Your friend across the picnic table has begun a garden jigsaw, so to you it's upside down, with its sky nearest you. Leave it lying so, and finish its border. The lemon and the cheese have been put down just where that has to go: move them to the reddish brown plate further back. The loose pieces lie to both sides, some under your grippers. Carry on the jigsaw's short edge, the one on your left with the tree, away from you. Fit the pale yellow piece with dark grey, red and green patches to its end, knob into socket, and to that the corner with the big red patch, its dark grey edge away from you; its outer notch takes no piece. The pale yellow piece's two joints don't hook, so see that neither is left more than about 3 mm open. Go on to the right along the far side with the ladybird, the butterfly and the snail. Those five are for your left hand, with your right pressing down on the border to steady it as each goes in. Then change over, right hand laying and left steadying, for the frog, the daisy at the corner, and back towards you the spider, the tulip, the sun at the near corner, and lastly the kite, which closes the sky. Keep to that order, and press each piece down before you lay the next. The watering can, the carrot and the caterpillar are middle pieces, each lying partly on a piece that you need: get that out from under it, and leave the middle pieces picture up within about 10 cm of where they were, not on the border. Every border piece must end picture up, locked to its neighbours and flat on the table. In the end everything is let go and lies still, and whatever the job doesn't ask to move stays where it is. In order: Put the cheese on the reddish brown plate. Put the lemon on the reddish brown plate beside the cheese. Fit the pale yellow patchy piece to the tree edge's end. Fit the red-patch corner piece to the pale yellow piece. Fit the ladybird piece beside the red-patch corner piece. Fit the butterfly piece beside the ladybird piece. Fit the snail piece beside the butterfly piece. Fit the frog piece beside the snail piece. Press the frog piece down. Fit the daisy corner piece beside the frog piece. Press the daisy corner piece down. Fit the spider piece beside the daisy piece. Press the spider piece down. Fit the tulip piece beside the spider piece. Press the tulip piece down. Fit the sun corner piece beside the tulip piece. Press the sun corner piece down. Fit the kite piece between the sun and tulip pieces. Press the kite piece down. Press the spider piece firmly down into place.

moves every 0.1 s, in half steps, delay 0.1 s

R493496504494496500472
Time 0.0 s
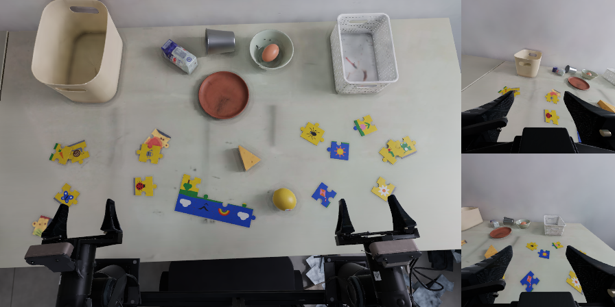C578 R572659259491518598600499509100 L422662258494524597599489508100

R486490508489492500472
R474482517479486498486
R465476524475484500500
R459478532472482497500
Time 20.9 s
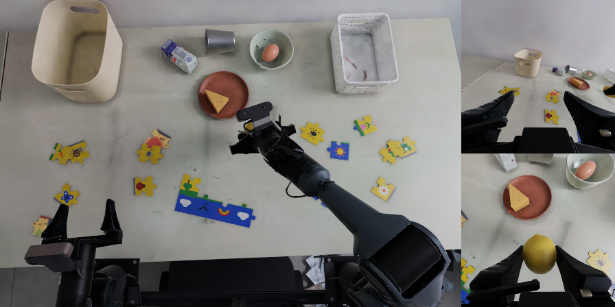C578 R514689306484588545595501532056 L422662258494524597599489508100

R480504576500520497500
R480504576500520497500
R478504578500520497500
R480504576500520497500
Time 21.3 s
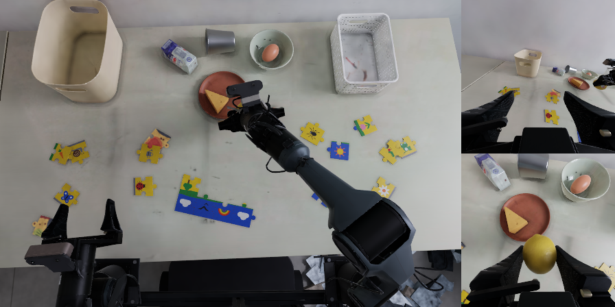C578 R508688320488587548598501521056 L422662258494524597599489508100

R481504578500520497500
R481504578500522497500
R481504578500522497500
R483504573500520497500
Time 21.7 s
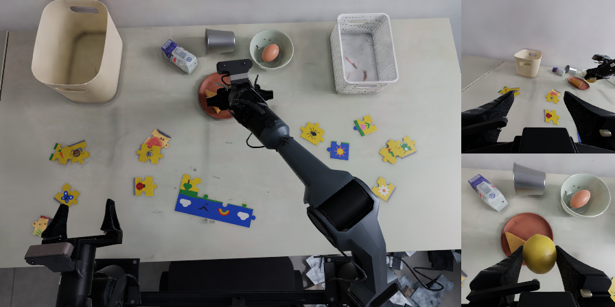C578 R502687333493587550599501511056 L422662258494524597599489508100

R484506569500520497500
R496526544497514497500
R506546517497508497500
R508556503
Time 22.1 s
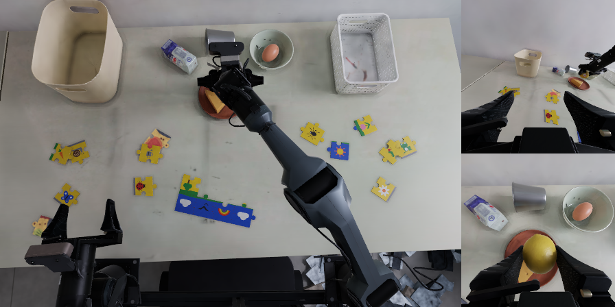C578 R499688343498586551600501502056 L422662258494524597599489508100

R506556503
R504546507
R503536508
R503526508 L492502500493496507478
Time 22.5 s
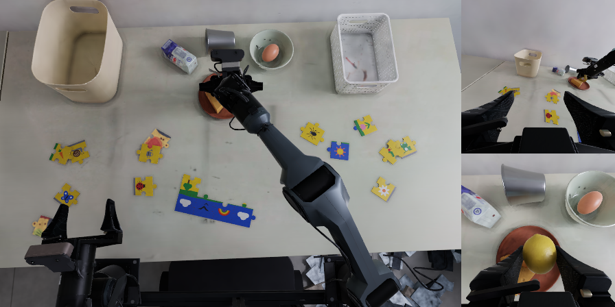C578 R499696343499587549600500501056 L422662258494524597599489508100

R504520507 L483504503486494514478
R506516506501500499514 L472508503474492523490
R506514506501500499512 L465510504467490527500
R506510506501500499506 L459512504462490530500
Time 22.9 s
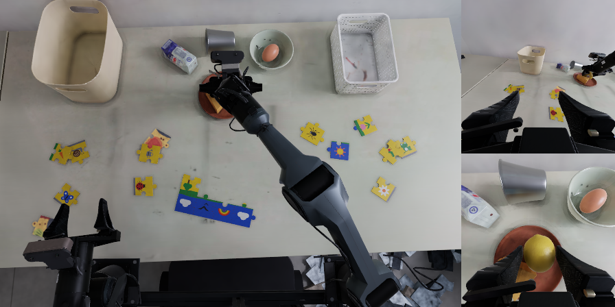C578 R499697343499587550600501501064 L419663258489532594599497513079

R506510506 L456514504459490529500
R507488504 L453516504457492528500
R507466504 L453516504456494527500
R508440503 L452518503456498524500
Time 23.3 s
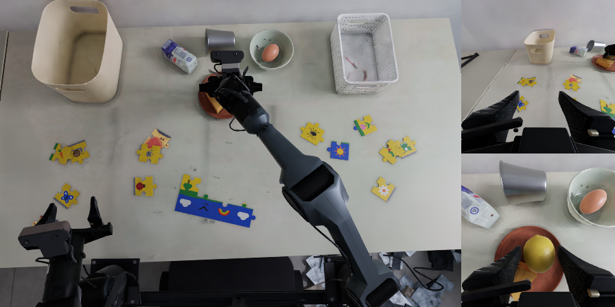C578 R499696343499587550600501501067 L412665258478550584597516517079

R508424500 L452520503456500521500
R509450469496500499500 L453522501456502515500
R509482441493498499500 L456524501458504511500
R506510421493498499495 L463524500462504507500
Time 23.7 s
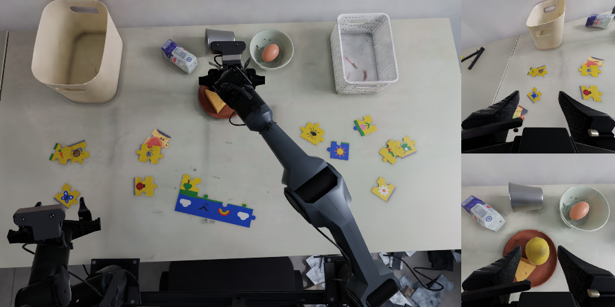C578 R501687342500587550600500500067 L403669258469566568594532512079

R498518415496496501495 L467522498466504505500
R493516414500496503492 L470520498470504504500
R492504443503496503492 L479514498480502503500
R493502445503496503492 L477516497480504503500
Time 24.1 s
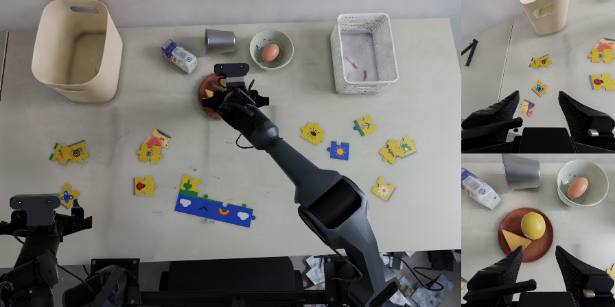C578 R502690328500589546600499501058 L398672258468577556593535504079

R497506435500496503492 L472518494476504501500
R500512421499498501492 L466520494473506501500
R499508442499498501492 L477514497480504500500
R495508441501496501492 L480518497482504496500
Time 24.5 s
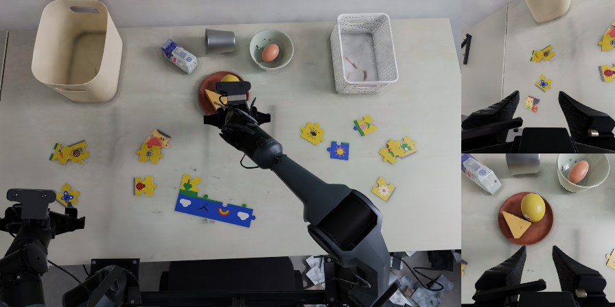C578 R503691317499589545600499502046 L393675257468582547593537498079

R498508432501496501492 L477522494479504496500
R500512421499496501492 L472526491475506494500
R497510441499498501492 L480518494482504496500
R497510441499498501492 L482520493483504494500
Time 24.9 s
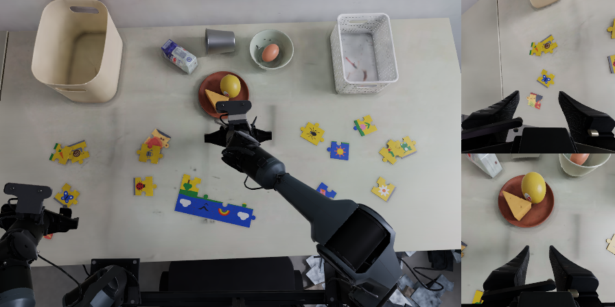C578 R503692307499590544600499504036 L390677256470587539593536492079

R499510431499496501492 L477526491480504491500
R503514418499496501492 L473528490477506491500
R499510439499496501492 L482520493483504494500
R499510439499498501492 L484522490483506491500
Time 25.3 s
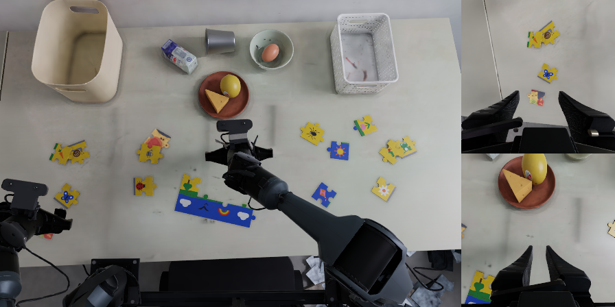C578 R503694294498590543600500505022 L385682255474592528594531485079

R499512431499496501492 L479526487482506490500
R503514418497498500492 L473532484477508489500
R500512438497498500494 L483524489483506491500
R502512436499498501495 L485526487484506490500
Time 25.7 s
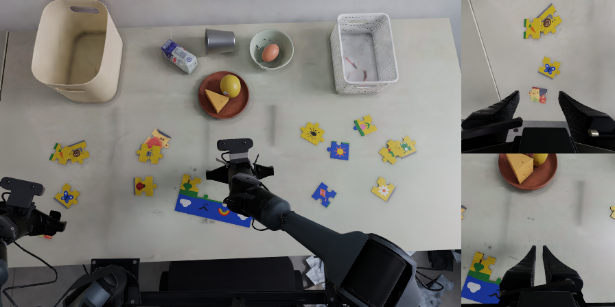C578 R504696283497591541600500506010 L381686253479596520595525479079

R503512429499496501495 L480530483483506489500
R506514418497498500495 L477536480480508486500
R502512439 L485526484486506489500
R503510438 L486526483487508487500
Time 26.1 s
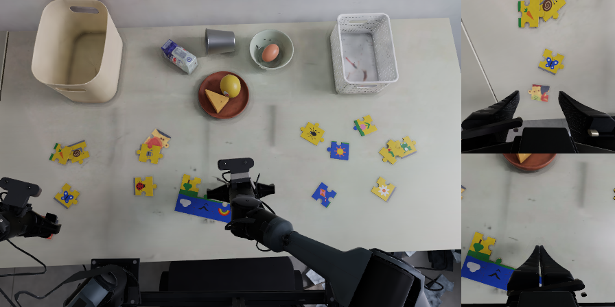C578 R504698272497591540600500508000 L378690251485598512595518475079

R505510434497498500500 L487528482486508486500
R506510432497498500506 L487530482487508484500
R506508441 L492528483489506486500
R506506460 L496520487492504489500
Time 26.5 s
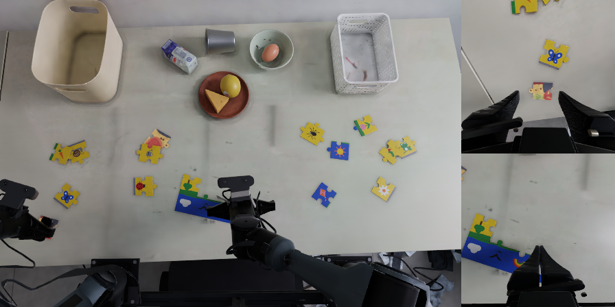C578 R504699262496592539600501508000 L374694248490599507595511470079

R507508468499498499500 L499516490493502490500
R507508470 L499514490494502491500
R506510472 L500514492494502491500
R506508475 L500512492494502491500
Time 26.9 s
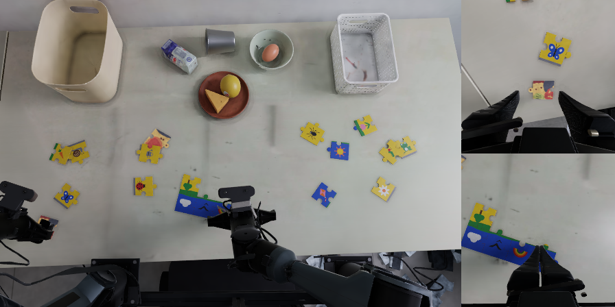C578 R504700256496592539600501509000 L373697247494600504594507468079

R506508477499498499500 L501510493496502493500
R506508480 L501510493496502493500
R506508480 L501510493496502493500
R504506479 L501510493496502493500
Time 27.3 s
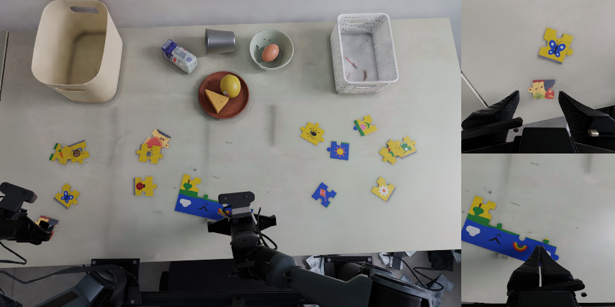C578 R505700253496592538600501509000 L372698246496600502594504467079

R504504484 L503508494496502493500
R506504492 L504506496497500494500
R506504494 L506504497
R507504496 L506502497
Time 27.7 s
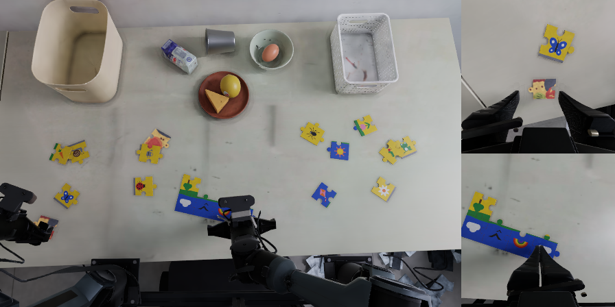C578 R504701252496592538600501509000 L372699245497600501594503466079

R506502497 L506502497
R506502497 L506502497
R503502497 L506502497
L504502499
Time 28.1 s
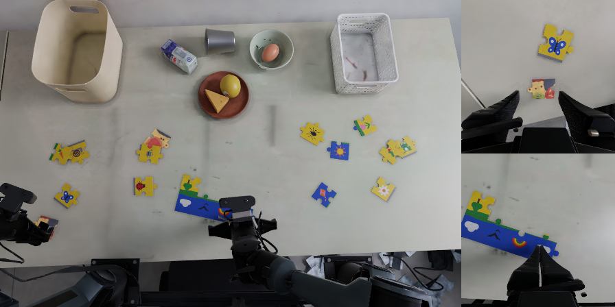C578 R505701251496592538600501509000 L372699245498600501594502466079

hold
hold
hold
R501508499500498500490 L500512497
R501514499 L500522494500496500500
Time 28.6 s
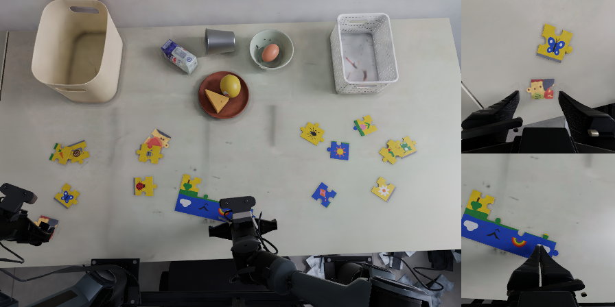C578 R505701251496592538600500510000 L372700245499600500594501466079

R500514497 L500524494
R501514499 L501524496
R501516499 L500522497
R504516499 L500522497
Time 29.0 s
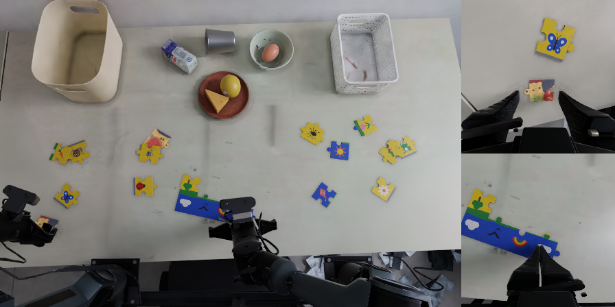C578 R505702251494592538599502511000 L373703244500600500594500467079

R504520499 L500522497500498500500
R503524500 L501520499
R503526500 L501520499
R501520499 L501514499500498500500
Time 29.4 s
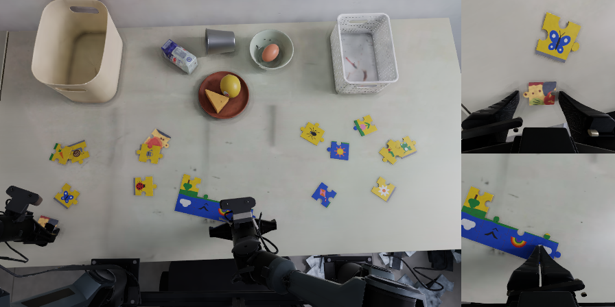C578 R505704251494592538599502511000 L373706244501600500595499468079

R503514500 L501510499
R503510500 L501506499
R504510499 L501506499
R504510499 L501506499
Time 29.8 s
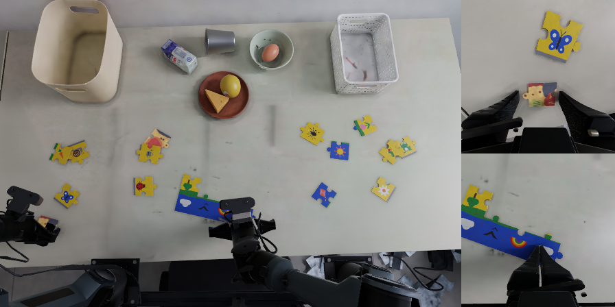C578 R504705251494592538599502511000 L373706244501600500595499468078

R504510499 L501506499
R504510499 L501506499
R504510499 L501506499
R504508499 L501506499
R504508499 L501506499
R504508499 L501506499
R504508499 L501506499
R504508499 L503506497
R504508499 L503506497
R504508499 L501506499
R504508499 L501506499
R504508499 L503506497
R504508499 L501504499
R504508499 L501504499
R504508499 L503504497499500499495
R504508499 L503504497499500499495
R504508499 L503504497499500499495
R504508499 L503504497499500499495
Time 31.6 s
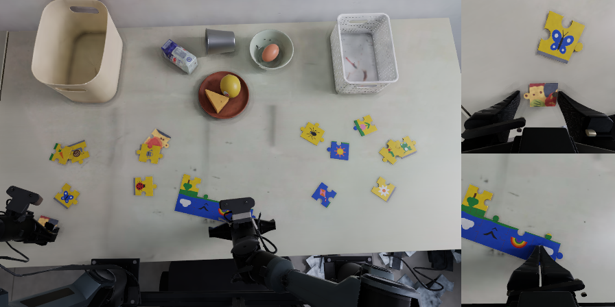C578 R504705251494592539599502511000 L372706244500600500595500469074

R504508499 L503504497499500499495
R504508499 L504504499499500499495
R504508499 L504504499499500499495
R504508499 L504504496499500499495
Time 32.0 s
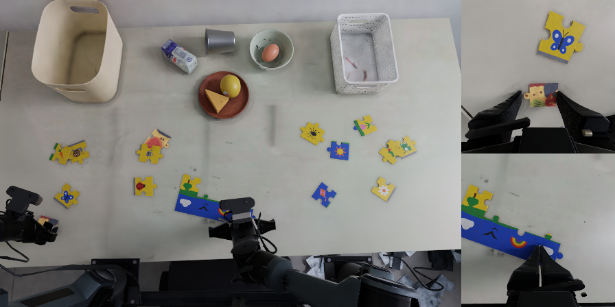C578 R504705251494592539599502511000 L372706244500600500595500469067

R504508499 L504504496499500499495
R504508499 L504504496499500499495
R504508499 L504504496499500499495
R504508499 L503504497499500499495
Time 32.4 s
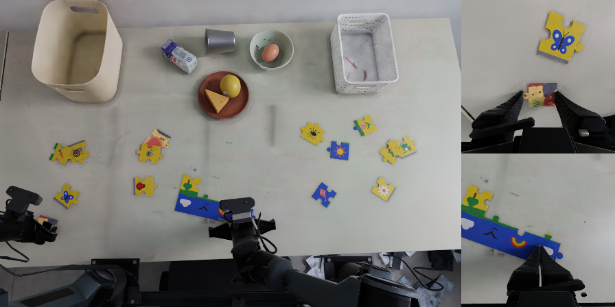C578 R504705251494592539599502511000 L372706244500600500595500469062

R504508499 L503504497499502499495
R504508499 L504504496499502499495
R504508499 L503504497499502499509
R504508499 L504504499
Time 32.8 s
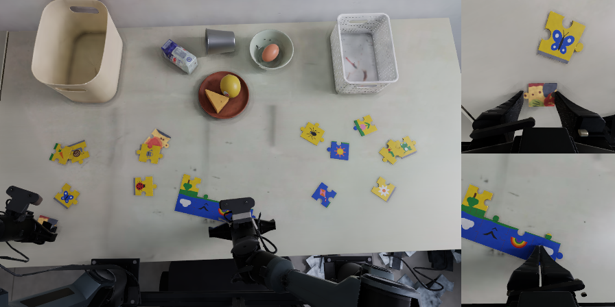C578 R504705251494592539599502511000 L372706244500600500595500469061

R504508499 L504490499500502500500
R504508499 L504476496
R504508499 L504464496
R504508499 L503452497
R504508499 L499460501
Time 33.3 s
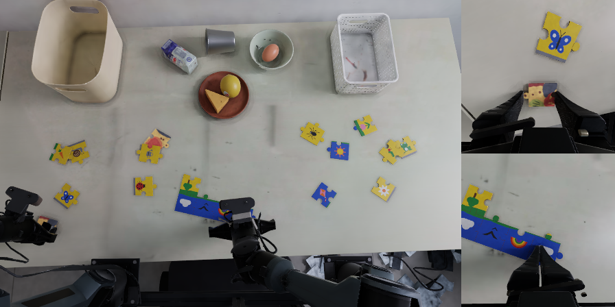C578 R504705251494592539599502511000 L373705243501600500595499469061

R504508499 L494470503
R504508499 L491478506503500506500
R504508499 L493480507503500506500
R504508499 L491480506504500504500
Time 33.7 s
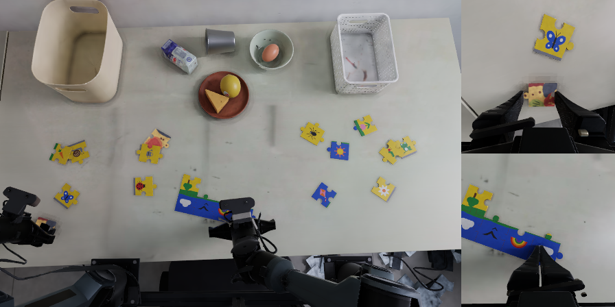C578 R504705251494592539599502511000 L373703243502600499595498469061

R504508499 L493482504
R504508499 L494486506
R504508499 L496492504
R504508499 L499496501
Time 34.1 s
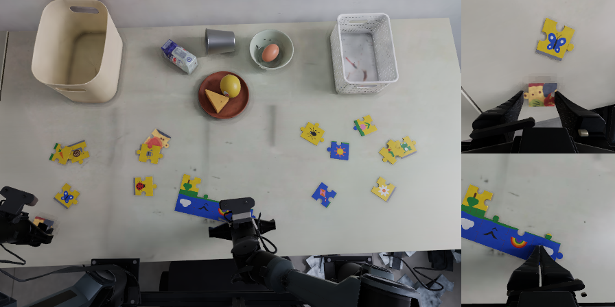C578 R504705251494592539599502511000 L373701243500600500595500469061

R504508499
R504508499
R504508499
R504508499
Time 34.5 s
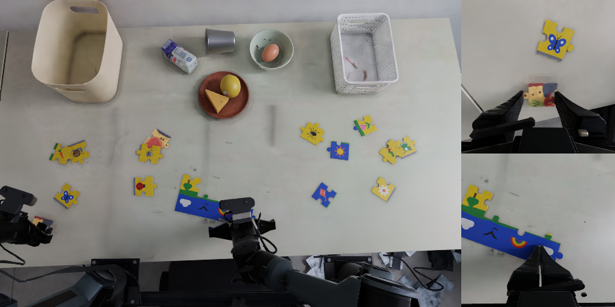C578 R504705251494592539599502511000 L373700244500600501595501469061

R504508499 L500494520500484500490
R504508499 L500490537500468500490
R504508499 L500492562499456499482
R504508499 L504500578499452496482
R504508499 L505506557499466496482
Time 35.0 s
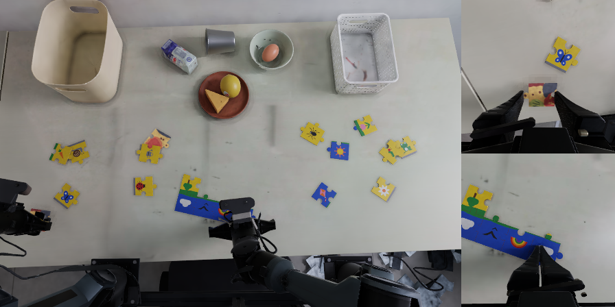C578 R504705251494592539599502511000 L372698250499600501599501485061

R504508499 L505514559499464499490
R504508499 L505520568497462497490
R504508499 L505518557499468499490
R504508499 L504518561499466499490
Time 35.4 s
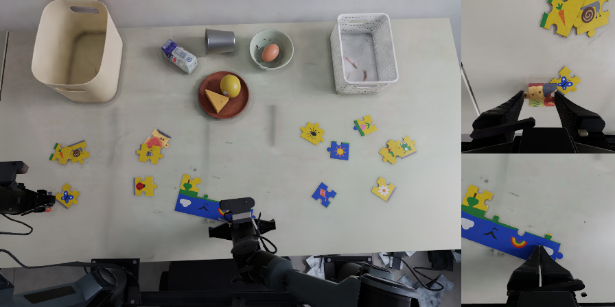C578 R504705251494592539599502511000 L372700261500600501600500505061

R504508499 L505520565499464499490
R504508499 L503518557499468499490
R504508499 L504520550499466499490
R504508499 L505522545499462499490
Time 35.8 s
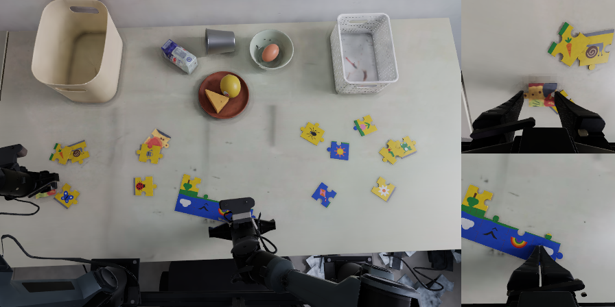C578 R504705251494592539599502511000 L372702271499600501597500523061

R504508499 L507520535499468499490
R504508499 L506520520499482499490
R504508499 L503520508499492499490
R504508499 L503518506
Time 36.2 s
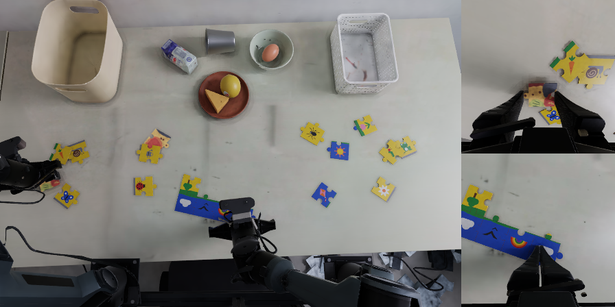C578 R504705251494592539599502511000 L372704275500600500593500537061

R504508499 L503516506
R504508499 L503512506
R504508499 L503510506
R504508499 L501508507
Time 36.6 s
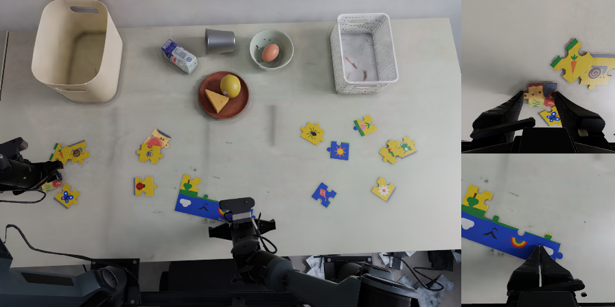C578 R504705251494592539599502511000 L373706275501600499593500538061

R504508499 L501506507
R504508499 L501506507501500501514
R504508499 L501506507501500501511
R504508499 L501506504501500501507
R504508499 L501504501
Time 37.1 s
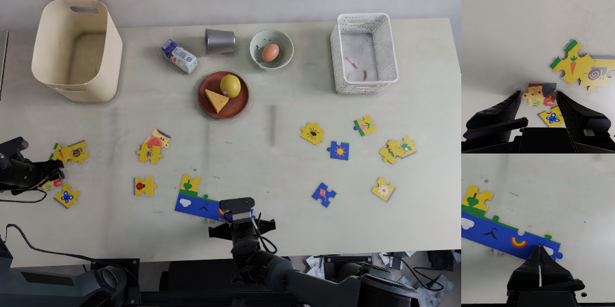C578 R504705251494592539599502511000 L373706276501600499593500538071

R504508499
R504508499
R504508499 L503480497
R504508499 L501460496
R504508499 L501462496
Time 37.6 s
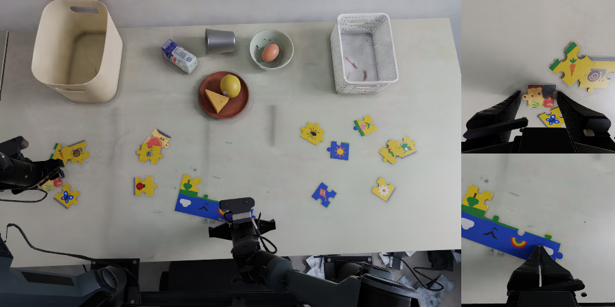C578 R504705251494592539599502511000 L373706276500600500592500538071

R504508499 L500470500
R504508499 L499482501500544500500
R504508499 L499488501500588500500
R504508499 L499488501499624501500
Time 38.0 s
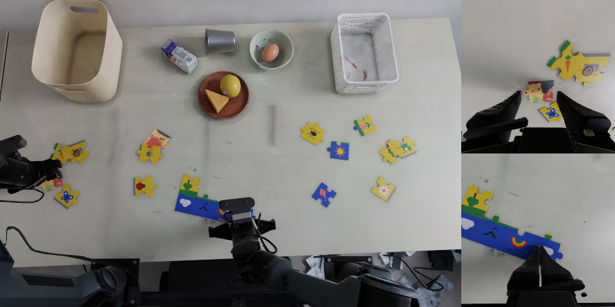C578 R504705251494592539599502511000 L373703276500600499596500527071

R504508499 L499488501500634503500
R504508499 L497488500500636503500
R504508499 L497488500500638503500
R504508499 L497490500499638501500
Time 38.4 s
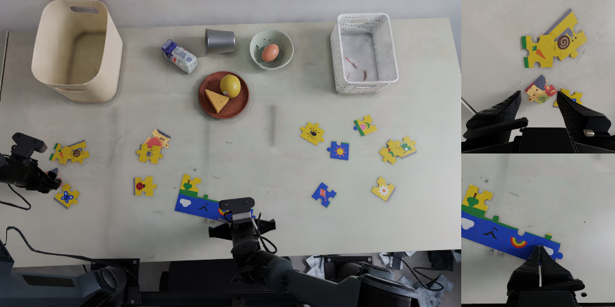C578 R504705251494592539599502511000 L373703276501600499590499456071

R504508499 L496490501499638501500
R504508499 L496490501501594501500
R504508499 L497490500500550500500
R504508499 L499492499500516500500
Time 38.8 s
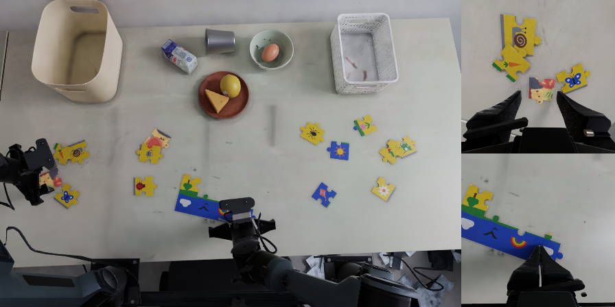C578 R504705251494592539599502511000 L372702276500600500544500410071

R504508499 L499492499
R504508499 L499492499
R504508499 L499492499
R504508499 L499492499
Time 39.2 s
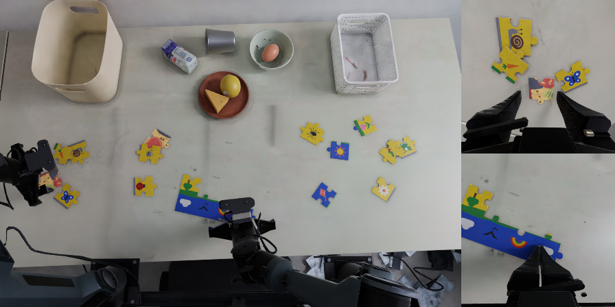C578 R504705251494592539599502511000 L372702276500600500540499409071

R504508499 L499492499
R504508499 L499494499
R504508499
R504508499
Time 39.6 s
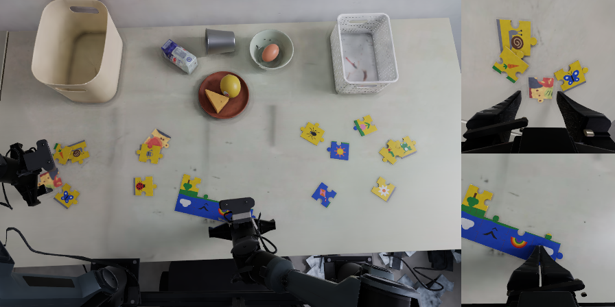C578 R504705251494592539599502511000 L372701276500600500540500408071

R504508499
R504508499
R504508499 L501510499500500500495
R504508499 L504520496500500500495
R504508499 L506526494500500500495
R504508499 L506532494
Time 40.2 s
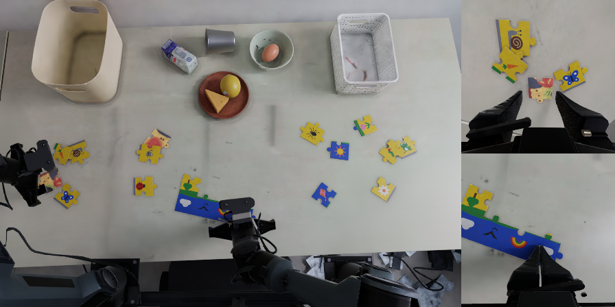C578 R504705251494592539599502511000 L373702276500600500540499408066

R504508499 L504532496
R506508500 L504530496497500497500
R504508499 L504526496
R504508499 L503524497
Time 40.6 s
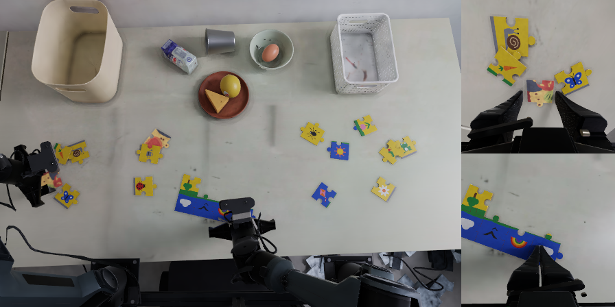C578 R504705251494592539599502511000 L373705276500600500540500408064

R504508499 L503518497
R504508499 L501516499
R504508499 L501512499
R504508499 L503512497
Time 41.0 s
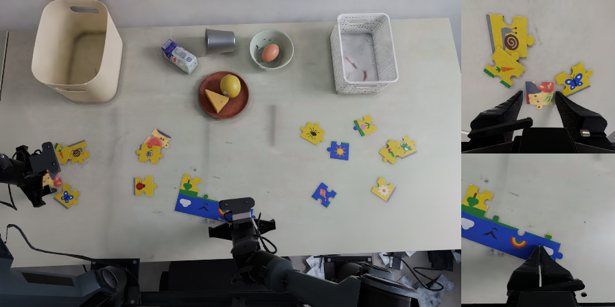C578 R504705251494592539599502511000 L373706276501600499540499408064

R504508499 L503512497
R504508499 L501512499
R504508499 L503510497499500501495
R504508499 L503508497497500500495
R504508499 L503506494499500499495
R504508499 L501506493499500499495
